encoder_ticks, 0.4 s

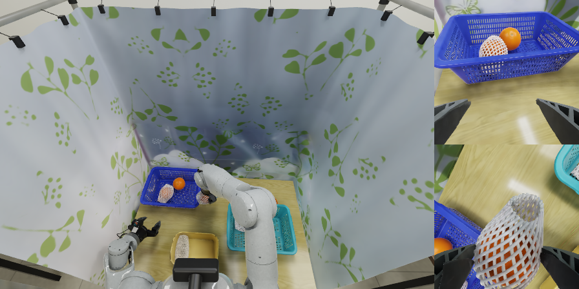R joints 44 -94 -59 -84 -109 -9 -47, 472 9 195, 17 5 -98, -86 -48 -17, 73. L joints 118 -78 -124 -134 0 49 -48, 356 306 119, 79 -22 -58, -26 -97 1, 79. Camera -47 -69 1170, 68 2 -74, 2 -100 -1
2549,979,1373,1094,804,1949,1513,73,3395,1160,637,528,2050,2606,1504,79

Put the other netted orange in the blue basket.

2502,919,1392,1201,783,1981,1491,32,3395,1160,637,528,2050,2606,1504,79
